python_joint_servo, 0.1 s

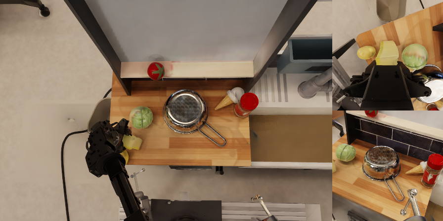R joints 36 1 32 -6 53 -31, 228 159 91, 9 -5 -99, 94 -32 10, 26. Camera 149 0 785, 22 8 -97, 3 -100 -7
arm.servo_j([0.632, 0.025, 0.553, -0.100, 0.924, -0.549])
arm.gripper.move(0.026)

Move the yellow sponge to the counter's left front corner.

arm.servo_j([0.639, 0.037, 0.556, -0.113, 0.883, -0.536])
arm.gripper.move(0.021)
